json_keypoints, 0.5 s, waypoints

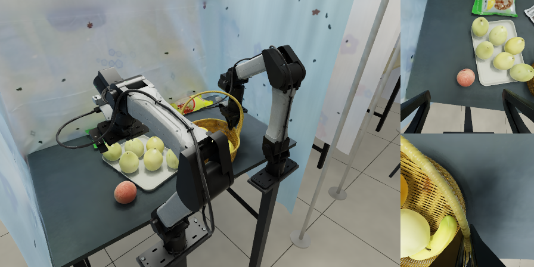R 266 -267 73, 2 9 -100, -17 -98 -9, 7. L 239 242 260, 54 2 -84, 4 -100 0, 97. Camera -384 459 719, 62 -53 -58, -65 -76 -1
{"right": {"points": [263.3, -277.6, 192.2, 268.1, -254.0, 73.9, 263.4, -280.5, 71.5]}, "left": {"points": [173.7, 239.7, 360.8, 240.8, 183.8, 259.9, 236.5, 300.6, 260.0]}}

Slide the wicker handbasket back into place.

{"right": {"points": [273.0, -288.4, 193.2, 278.3, -268.1, 74.5, 273.8, -290.6, 72.7]}, "left": {"points": [173.6, 239.6, 360.8, 240.6, 183.9, 259.7, 236.3, 300.5, 259.9]}}
